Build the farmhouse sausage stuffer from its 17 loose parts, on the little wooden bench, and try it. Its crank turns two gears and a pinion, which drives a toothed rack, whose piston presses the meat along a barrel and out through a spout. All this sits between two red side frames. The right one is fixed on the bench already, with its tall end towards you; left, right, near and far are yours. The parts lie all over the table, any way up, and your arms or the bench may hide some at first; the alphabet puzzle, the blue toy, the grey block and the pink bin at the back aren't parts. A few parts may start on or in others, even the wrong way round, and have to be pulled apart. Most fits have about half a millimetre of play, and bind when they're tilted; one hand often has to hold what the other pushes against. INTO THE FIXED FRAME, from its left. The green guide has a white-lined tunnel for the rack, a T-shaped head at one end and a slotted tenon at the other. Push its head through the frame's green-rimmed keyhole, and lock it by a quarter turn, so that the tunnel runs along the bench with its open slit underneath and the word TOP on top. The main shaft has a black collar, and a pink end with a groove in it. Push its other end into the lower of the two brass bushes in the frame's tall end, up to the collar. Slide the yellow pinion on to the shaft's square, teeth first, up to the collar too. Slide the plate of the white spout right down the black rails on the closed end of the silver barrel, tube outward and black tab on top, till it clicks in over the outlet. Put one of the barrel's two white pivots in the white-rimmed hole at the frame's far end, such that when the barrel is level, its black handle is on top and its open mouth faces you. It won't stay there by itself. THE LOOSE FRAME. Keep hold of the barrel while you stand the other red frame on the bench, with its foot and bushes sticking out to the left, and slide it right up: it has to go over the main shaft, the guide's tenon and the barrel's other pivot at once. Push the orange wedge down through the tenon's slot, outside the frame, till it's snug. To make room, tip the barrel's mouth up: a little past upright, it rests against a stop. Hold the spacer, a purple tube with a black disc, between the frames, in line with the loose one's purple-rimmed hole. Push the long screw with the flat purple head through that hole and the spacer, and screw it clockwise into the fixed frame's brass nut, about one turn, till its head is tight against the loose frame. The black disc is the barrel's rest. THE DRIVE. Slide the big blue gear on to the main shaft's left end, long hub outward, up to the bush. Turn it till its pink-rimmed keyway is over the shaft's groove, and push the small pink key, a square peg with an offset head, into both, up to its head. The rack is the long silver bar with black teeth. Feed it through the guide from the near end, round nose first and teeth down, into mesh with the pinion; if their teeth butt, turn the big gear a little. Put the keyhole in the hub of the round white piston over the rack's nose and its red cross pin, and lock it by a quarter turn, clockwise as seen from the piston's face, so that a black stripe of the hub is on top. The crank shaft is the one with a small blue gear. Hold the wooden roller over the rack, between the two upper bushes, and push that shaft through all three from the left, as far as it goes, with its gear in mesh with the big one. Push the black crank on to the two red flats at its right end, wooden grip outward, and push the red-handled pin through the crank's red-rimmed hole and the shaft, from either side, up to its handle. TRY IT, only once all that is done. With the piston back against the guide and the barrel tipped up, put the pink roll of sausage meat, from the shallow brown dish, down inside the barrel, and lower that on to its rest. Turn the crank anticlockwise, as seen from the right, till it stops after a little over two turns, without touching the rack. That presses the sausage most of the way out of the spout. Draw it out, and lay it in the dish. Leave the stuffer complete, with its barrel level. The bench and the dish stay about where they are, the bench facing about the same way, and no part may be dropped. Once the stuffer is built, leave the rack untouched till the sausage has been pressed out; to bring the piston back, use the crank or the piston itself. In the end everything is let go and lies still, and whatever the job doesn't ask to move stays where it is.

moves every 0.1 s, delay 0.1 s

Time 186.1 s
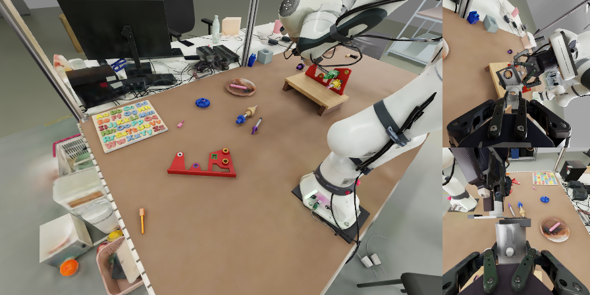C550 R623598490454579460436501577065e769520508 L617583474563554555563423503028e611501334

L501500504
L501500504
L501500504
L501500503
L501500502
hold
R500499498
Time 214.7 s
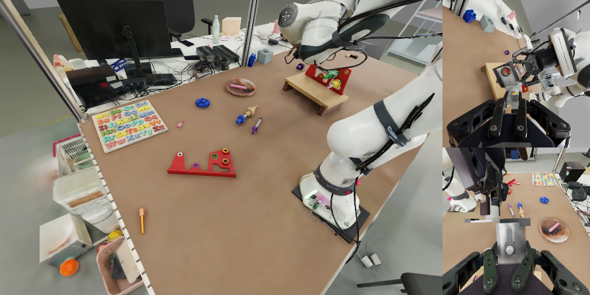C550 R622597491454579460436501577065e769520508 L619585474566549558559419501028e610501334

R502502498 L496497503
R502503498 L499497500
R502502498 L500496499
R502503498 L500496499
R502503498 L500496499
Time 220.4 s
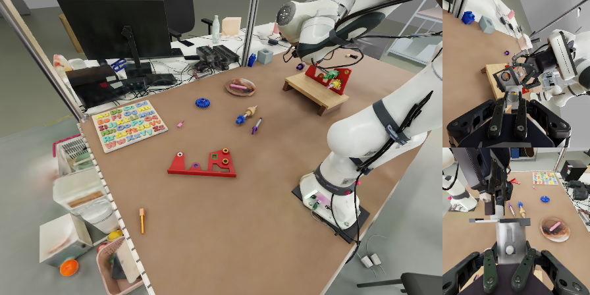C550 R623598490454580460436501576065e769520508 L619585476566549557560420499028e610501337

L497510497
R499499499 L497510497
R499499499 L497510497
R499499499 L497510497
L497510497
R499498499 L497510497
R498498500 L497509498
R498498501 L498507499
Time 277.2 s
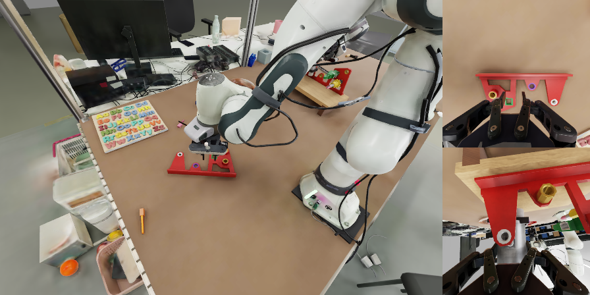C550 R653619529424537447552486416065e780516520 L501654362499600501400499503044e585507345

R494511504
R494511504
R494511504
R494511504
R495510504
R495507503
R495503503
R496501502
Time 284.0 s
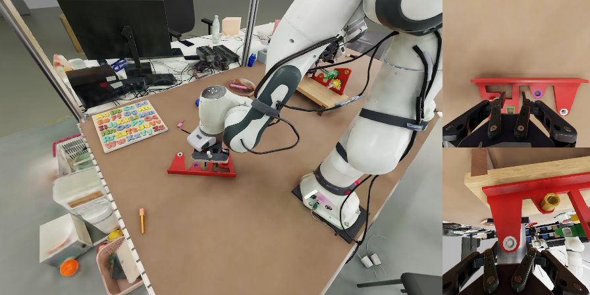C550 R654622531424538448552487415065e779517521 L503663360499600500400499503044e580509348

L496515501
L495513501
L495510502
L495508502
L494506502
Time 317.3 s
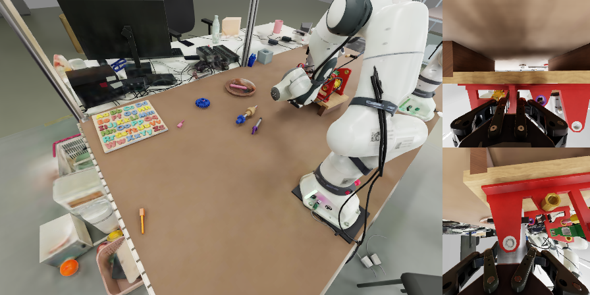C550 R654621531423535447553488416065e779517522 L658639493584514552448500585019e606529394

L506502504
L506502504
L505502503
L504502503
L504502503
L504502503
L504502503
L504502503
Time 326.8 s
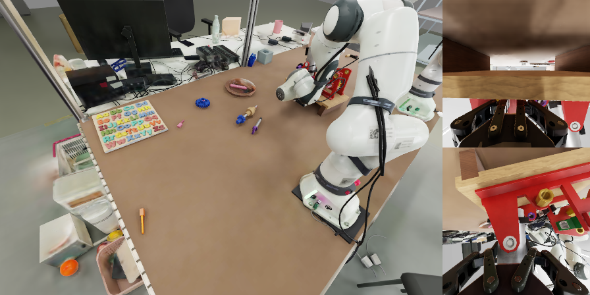C550 R654622532425535444550475417065e779518523 L669638500586508551449501586019e609534399

L499503498
L499503498
L499503498
L499503498
L499503498
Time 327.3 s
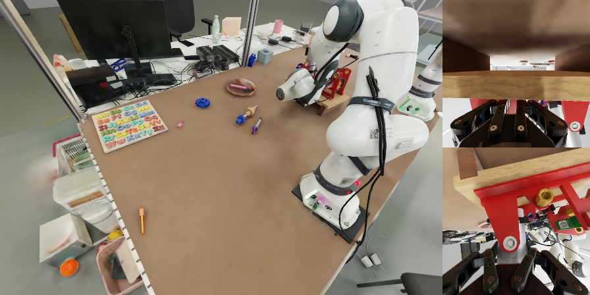C550 R654622532426534442551474418065e778518524 L669638500586508551449501586019e609534399

L499503498
L499503498
L499503498
L499503498
L499503498
L499503498
L499503498
R500500500499500499524 L498504497500499501514
R500500500499500499524 L497504496501500500513
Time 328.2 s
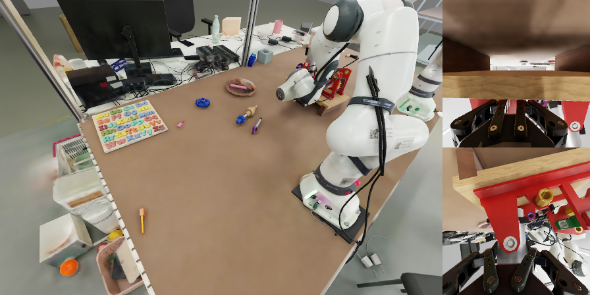C550 R654622532426534442551473419065e778519524 L669638500586508551449501586019e609534399

R500500500499500499524 L497504496501500500513
R501501499501500500517 L496501498502500500505
R515497505502499501508 L484494492502499502500
R527492512 L473492485501499503500
R536487519 L461490476500498504506
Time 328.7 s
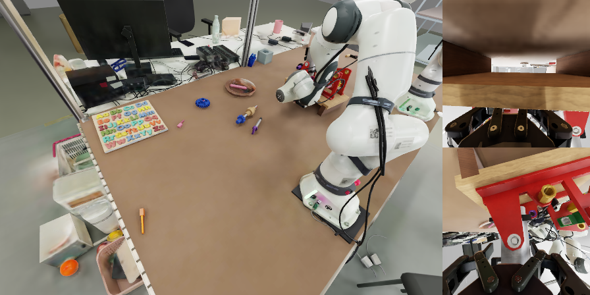C550 R653621534425534443550471418089e778519525 L669641499586508551449503586032e609535400

R542483520503498501500 L450488467499498504506
R539484514503498500500 L453487464499499504506
R533486505507495502460 L454484459497498504500
R527490499510493503460 L458477456496498503500
R523492497513491505460 L460471453495497503500
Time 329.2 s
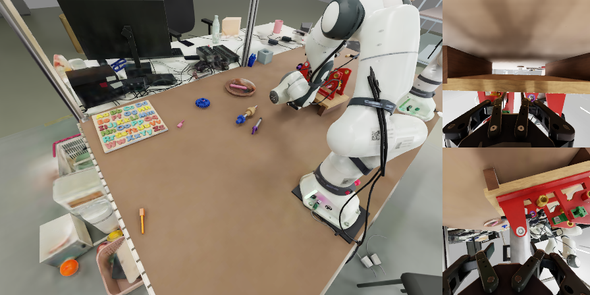C550 R662617544426534442551473419081e782517526 L655642494583513554445504583038e605531396

R519494495512492505463 L470471460496498503500
R516495496513491506472 L469470458495498503500
R514496497514489507481 L467471457494497504500
R512496498516488508490 L463472453493497504500
R510496497513490507500 L469474459495497503500
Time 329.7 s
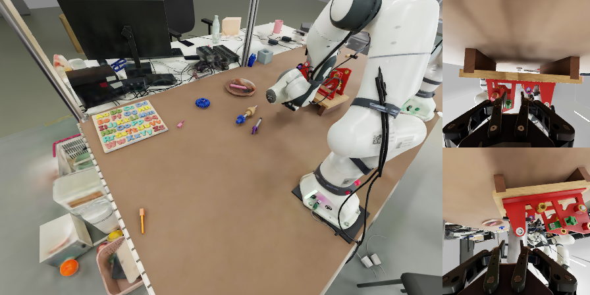C550 R665617546430538440559484421039e784516526 L644638485580519557441507580038e603523388

R509497498513490507500 L469474458494497503500
R509498498514489508500 L468475456493497503500
R509498499516488508500 L465475453492496504500
R508498498513490507500 L471476459495497503500
R507499499513490507500 L471475458495497503500
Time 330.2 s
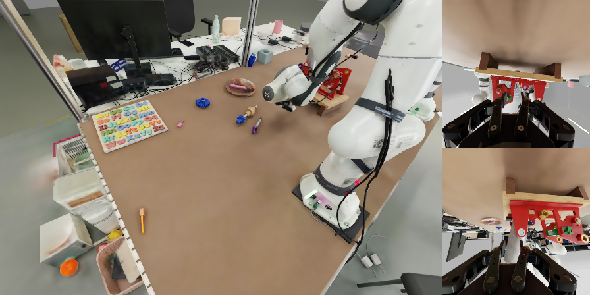C550 R666616548434543439567498426038e784516526 L632635476576527559436511576038e602515378

R507500499514489508500 L470477456494497503500
R507500500516487509500 L466478452492496503500
R506500499513489507500 L474479459494497502500
R506500499513489507500 L474478458495496503500
R506501499513488508500 L473480456494496503500
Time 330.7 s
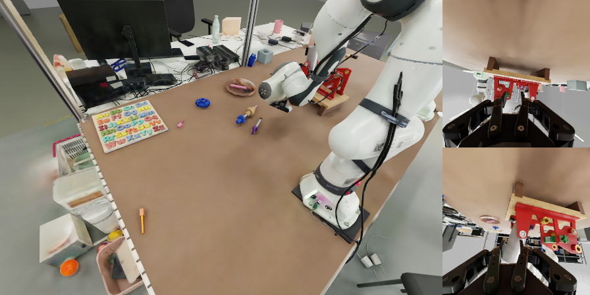C550 R667616550438548438574512434038e784516526 L620632466571535561432515572038e602509367

R506502500515487509500 L469480452493496503500
R505502499512489508500 L476481458495497502500
R505502499512488508500 L475481458495496502500
R505502499513487508500 L475483456494496503500
R505502500514486508500 L472484453493496503500
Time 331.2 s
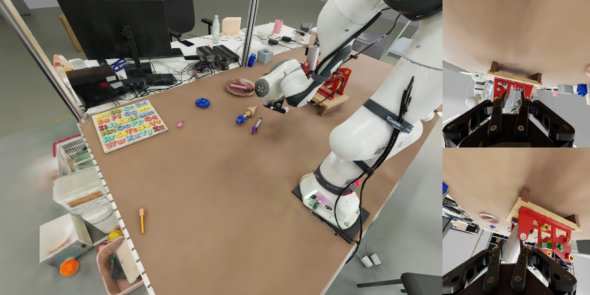C550 R668616552441552439579524444038e784517526 L609630457566543562427517566038e602505357

R504501499511488507500 L479484459495497502500
R504501499511487507500 L478484458495496502500
R504502499512486508500 L477486456494496502500
R504502500514485509500 L474487453493496503500
R504501498511487508500 L481487460495497502500
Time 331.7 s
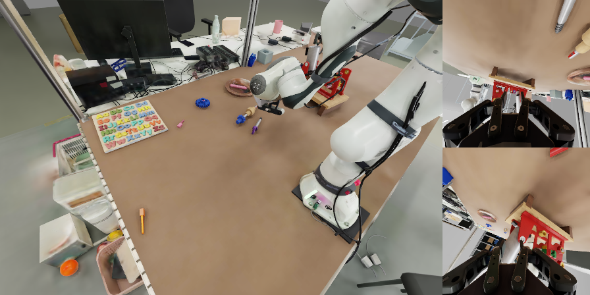C550 R669616554445557439584535458038e783517527 L597628447561550561423520561038e602503348

R504501498511487508500 L481487460495496502500
R504501499512486508500 L480489458494496502500
R504502500513484508500 L476490454492495503500
R504501498511487507500 L483490461495496502500
R503501498510486507500 L483490461495496502500
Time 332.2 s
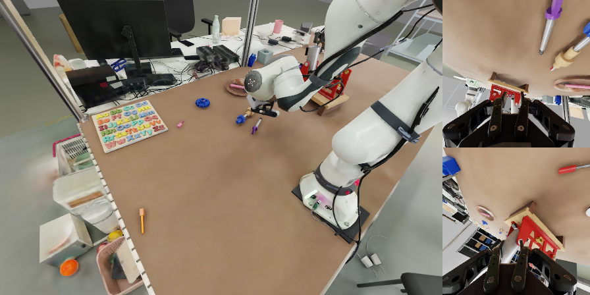C550 R669616556449561439585544473038e783518528 L584627437555558560419521554038e604501339

R504501499511485508500 L482491459494496502500
R504502500512483509500 L478492455493496502500
R503502499510486507500 L485492462495497502500
R503501499510486507500 L484492462495497502500
R503501499511485508500 L484493461494496502500
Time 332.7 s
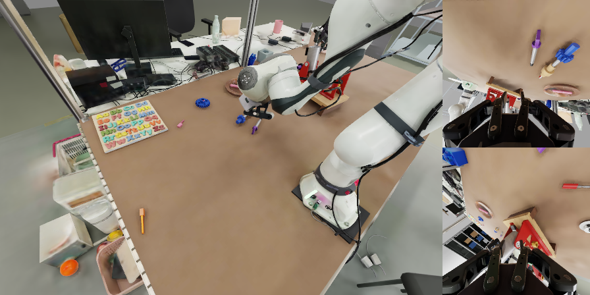C550 R670616558453565440585551488038e782519529 L573626427549564559415522547038e606501333

R503501499512483509500 L479494457492495503500
R503501498510486507500 L486494464494496502500
R503501498510485507500 L485493464494496502500
R503501499511484508500 L482494463494496502500
R504501500512482508500 L477495459493496503500
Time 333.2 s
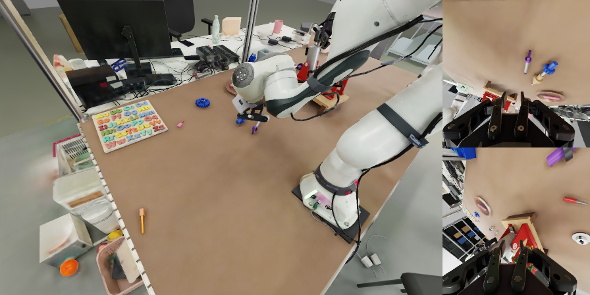C550 R670616560457569441583556505038e781519529 L562626417544571556411523540038e607501329

R503500498510485507500 L483494466495497502500
R503500498510485507500 L482494466494497502500
R503501499510484508500 L481495465493497502500
R503501500511482508500 L476495461492496502500
R503501499509485507500 L483495467494497501500
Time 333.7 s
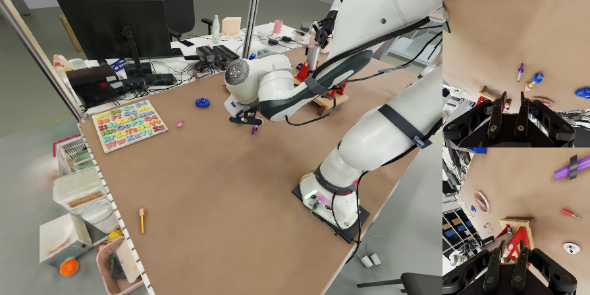C550 R671617562461573443577559522038e781520529 L551626407537577552408522533038e608501327

R502500499509484507500 L483496466494497501500
R503500499510483507500 L482497465493497501500
R503500500511482508500 L477498461492496502500
R502500498509485507500 L483498467494497501500
R502500498509484507500 L482500466493497501500
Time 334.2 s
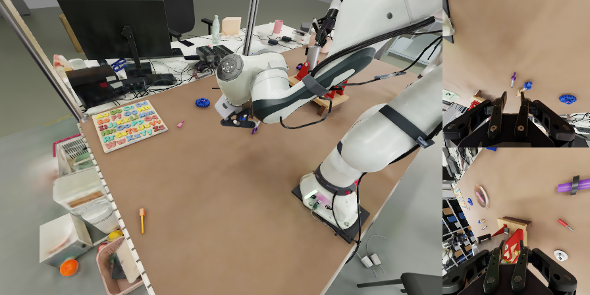C550 R671617564464576446570560539038e780520530 L540625398531582548406520526038e609501326

R503501499510483507500 L480502464492496501500
R503501500511481508500 L475503460491496501500
R502500499509484507500 L481503466492497500500
R501500499509484507500 L480503465492497500500
R502500500510482507500 L478503464491496500500
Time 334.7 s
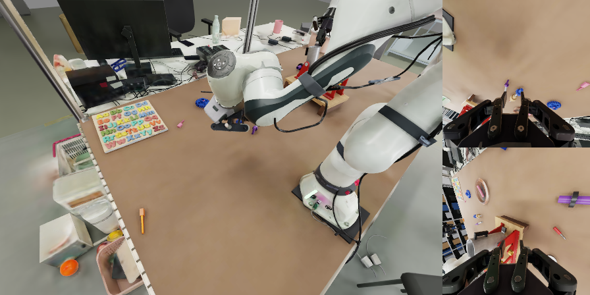C550 R672617566468579449560559553038e780521529 L529625388525586544404518519038e607501327

R502501500510481507500 L476503461491496501500
R501500499509484506500 L481503466492497500500
R501500498508485506500 L484503468493497500500
R501500497507486506500 L488503471493497500500
R501500497507486506500 L490503472494498500500
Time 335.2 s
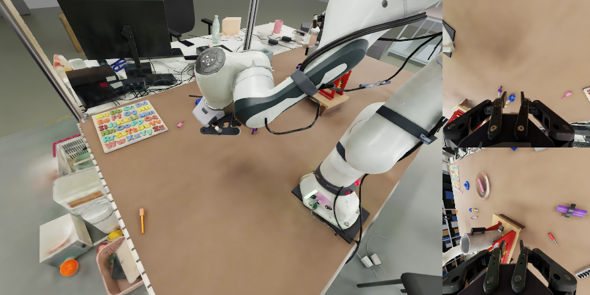C550 R672617568471582452550556566038e779521529 L519625380520590538402516513038e604501329

R500501497506487505500 L492503474494498500500
R500500497505488505500 L494502476495498499500
R499500496505489504500 L497502478495498499500
R500500496505490504500 L499502480496499499500
R500500495504490504500 L500502480496499499500
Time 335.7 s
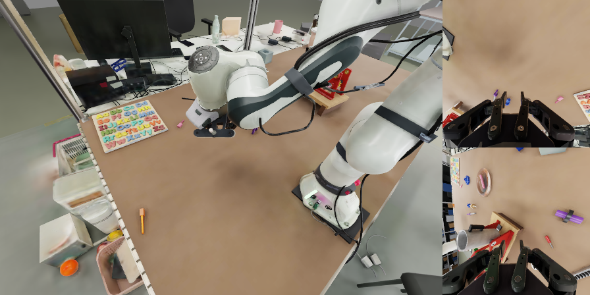C550 R673617569472584453544554572038e779521529 L513626375517592535402515509038e601501331

R500500495504490504500 L500502480496499499500
R500500496504490504500 L500502480496499499500
R500500495504491504500 L502501482497499499500
R500499494503492504500 L504501484497500499500
R500499494503493503500 L507501485497500498500
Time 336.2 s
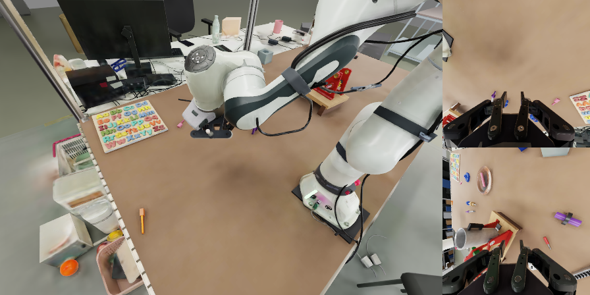C550 R673617570473585454540553574038e779521529 L511626373516593534401514508038e600502331

R500499494503493503500 L508501486
R500499494503493503500 L508501486
R500499494502493503500 L508501486
R500499494502494503500 L509501486
R500499494502494503500 L509500486
R500499494502494503500 L509500486
R500499494502494503500 L509500487
R500499494502494503500 L509500487
R500499494502494503500 L509500487
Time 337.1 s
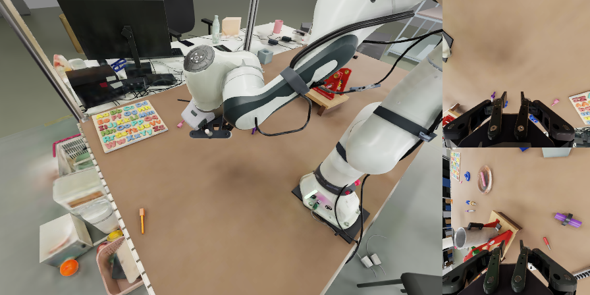C550 R673617570473585454539553575038e779521529 L510626373516593533401514508038e600502332

R500499495502496502500 L509500489
R501499497 L510499492
R502499498 L509498496
R503499499 L508498499
R503499500 L507498501
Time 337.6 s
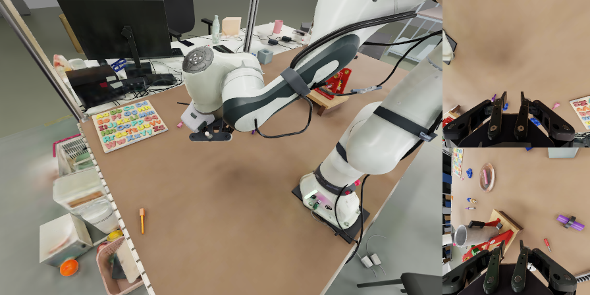C550 R672617568474585454535553577038e778521529 L510627369517594530402516507038e600502332

R503499500 L507498501
R503499500 L507498501
R503499500 L507498501
R503499500 L507498501
R503499500 L506497501
R502499499 L505497501
R502499499 L503497501
R502500499 L502498500
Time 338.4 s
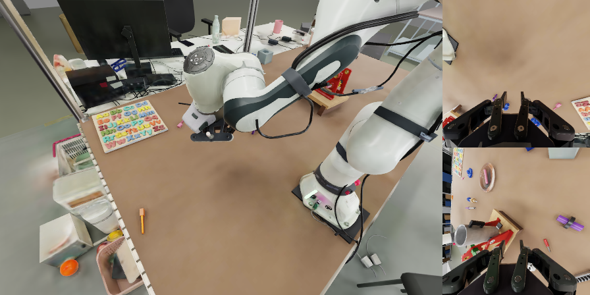C550 R672617569473585454534553578038e778521529 L512627369518593531402517507038e600502331

R502500499 L502498500
R502500499 L501499500
hold
hold
hold
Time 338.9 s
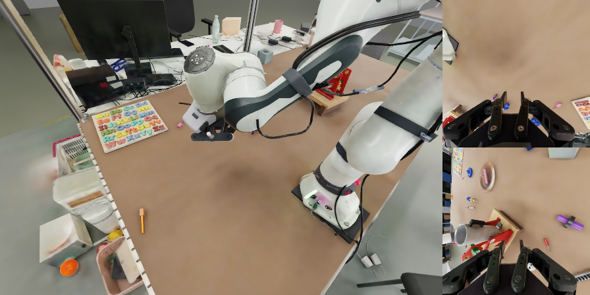C550 R673617568474585454534553578038e779521529 L512626369518593531402516508038e601502331

hold
hold
hold
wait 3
R500501502502495501500 L489500490498498501500
R500501504505491503500 L478501480495496503500
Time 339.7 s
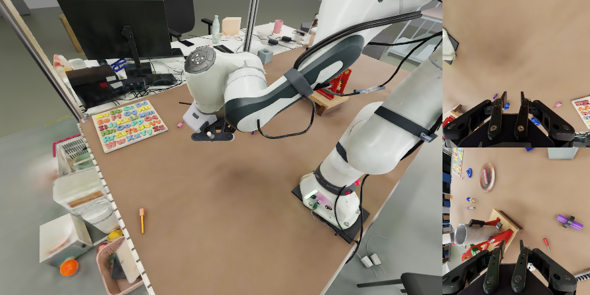C550 R673617568474585455534552578038e779520528 L512626369518593531402516507038e601502331

R500501506506488504500 L467502472493495504500
R499500505505490503500 L467502477494496504500
R498499506505490503500 L462506477493496504500
R498498507506488504500 L457510475492495504500
R497498508507486505500 L451513470490495504500
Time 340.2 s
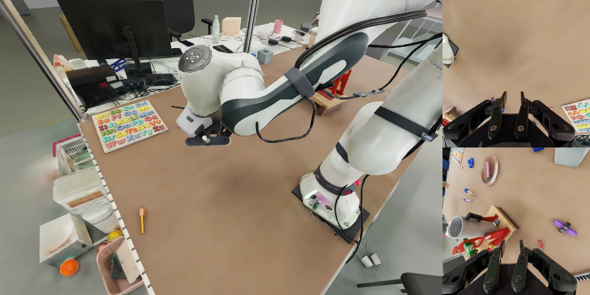C550 R674618570476587458521547586038e779520528 L506625361514595527401514501038e600502330

R497498506505489504500 L458513476492496503500
R496498506505489503500 L457514475491496504500
R496498507506488504500 L455516474491496504500
R496498508507486504500 L451517470490495504500
R496499506505489503500 L459515476491496503500
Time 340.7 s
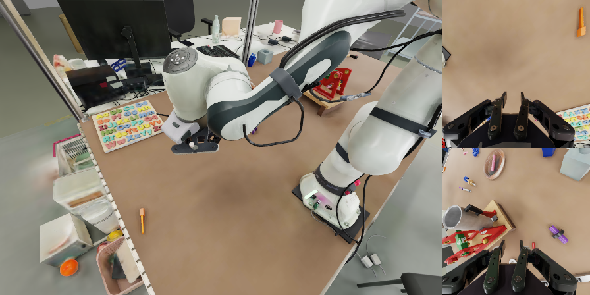C550 R675618572479590462505540591038e779520528 L495627351509598520401510495038e593503334

R496499506505489503500 L458517475491496504500
R496499507505488504500 L456519474491496504500
R496499508506486504500 L452521470490496504500
R496499506505489503500 L459518475491497503500
R495499506505488503500 L458521475491496504500
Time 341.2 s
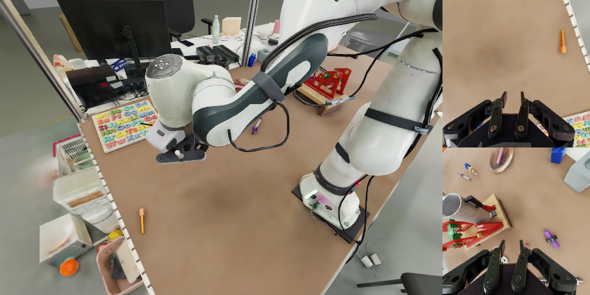C550 R675618574481592466489533594038e779520528 L484631342505599513401506488038e585506338

R495499506505487503500 L456522473491496504500
R495499507506485504500 L453525470490495504500
R495499506504489503500 L460522476492497503500
R495499506504489503500 L459524476492497504500
R496499506505487503500 L456525475491496504500
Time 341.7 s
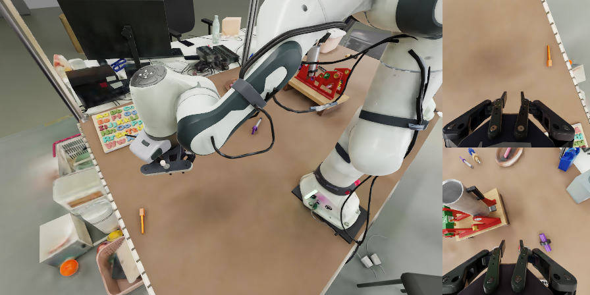C550 R676618576484594470473525593038e778520527 L473635333501600504401502483038e576510342

R495500507506485503500 L453528472491495504500
R495500506504489502500 L460524478493496504500
R495499506504489503500 L459526478493496504500
R495499507504487503500 L457528477493496504500
R496500508505485503500 L453530474492495505500
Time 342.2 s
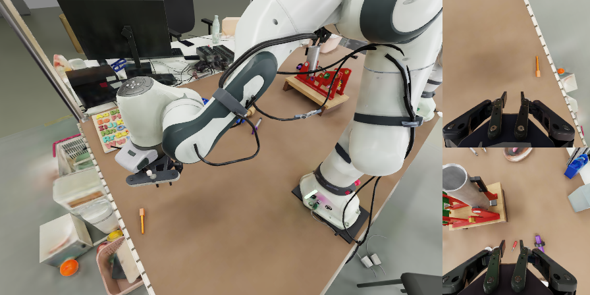C550 R676619578486596474458518589038e778520527 L463641324498600496402497478038e567516346

R495500506504489502500 L459526480494496504500
R495500506504489503500 L458528479494496504500
R495500507505487503500 L456529478494496504500
R496501507505485503500 L453531474493495505500
R497501505504489502500 L460528479494496504500
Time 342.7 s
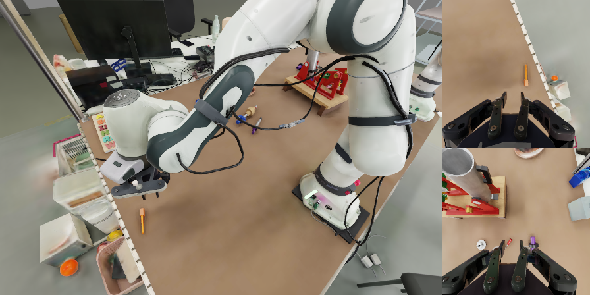C550 R676619581487597479443511582038e778520527 L453646315495599488404492474038e558524349

R497502506505486502500 L470524487496498504500
R498504508507482503500 L478518496498499503500
R498506509508478503500 L483514500
R499508509508476503500 L485511501
R500509509508475503500 L487511501
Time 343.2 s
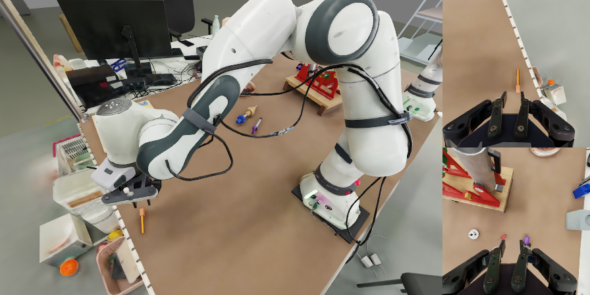C550 R676619583489598484428503570038e778520527 L447650311494598483405489472038e553530350

R500511510508475503500 L488511501
R500512510509475503500 L488512501
R500513510509475502500 L489512501
R501514509508475502500 L489512501
R501514509508474501500 L489513501
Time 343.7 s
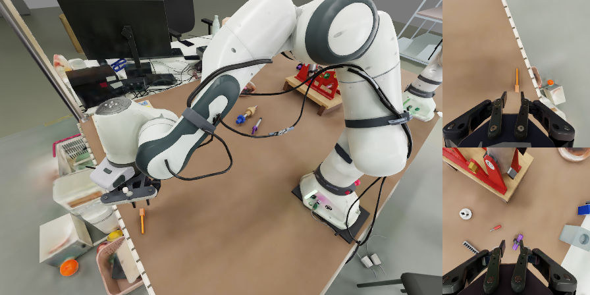C550 R676624588490599495408493539038e778520527 L447650310494598483405489472038e553530350

R501516510508474501500 L489513502
R501517510508475501500 L489513502
R501519511507475501500 L489513502
R501520511507475501500 L489513502
R500522512507475500500 L489513502
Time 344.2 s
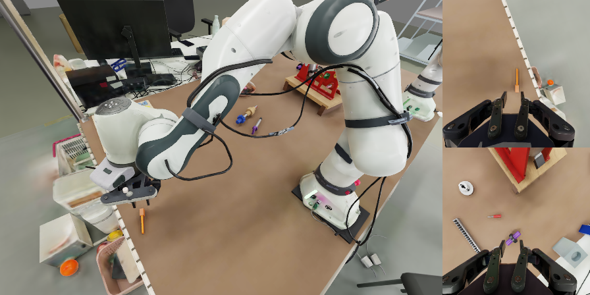C550 R677629591491599504401490505038e778520527 L447650310494598483405489471038e553530350

R499524512507475500500 L490511501
R498527511507475500500 L492508500
R498528511507475500500 L495504500
R498527511507477500500e500510517 L497501500
R498525510506480500500e500510517 L498499500
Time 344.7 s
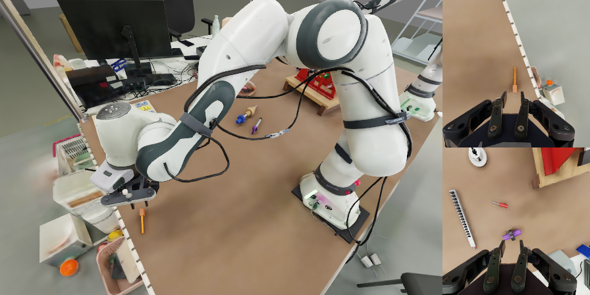C550 R679636595489599512405494470038e778521528 L445653311493598483405488471038e551533351

R498521509504483500500 L499498500
R498515507502489500500
R497512507501491500500
R496511506501492501500
R496512507501492501500
